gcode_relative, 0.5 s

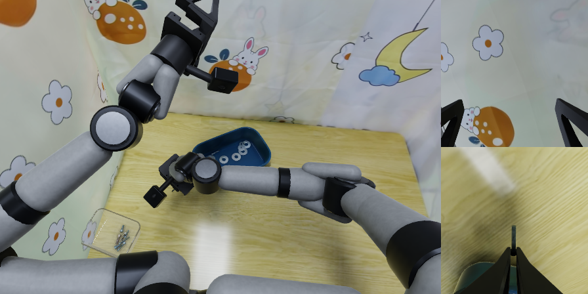R 338 228 92, 10 17 -98, 58 79 20, 5. L 454 143 547, 92 -39 8, 23 34 -91, 89. Camera 9 79 830, 53 4 -84, 8 -100 0

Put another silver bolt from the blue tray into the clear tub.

T1 G91 G1 X-57.0 Y47.4 Z-0.9 A1.6 B-1.1 C7.2 S0.0
T2 G91 G1 X0.0 Y0.0 Z0.0 A0.0 B0.0 C0.0 S89.0
